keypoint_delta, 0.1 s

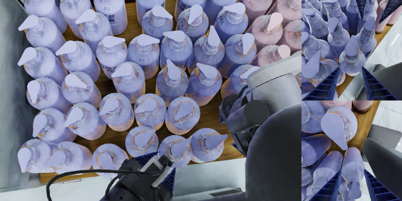R 178 773 83, 1 100 0, 43 0 -90, 52. L 30 782 16, 52 65 56, 74 0 -68, 51. Camera 978, 0 98 20, 100 0 0

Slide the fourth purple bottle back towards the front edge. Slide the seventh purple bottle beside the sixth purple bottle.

R523482520497500504501501496 L482491488499502504488502505
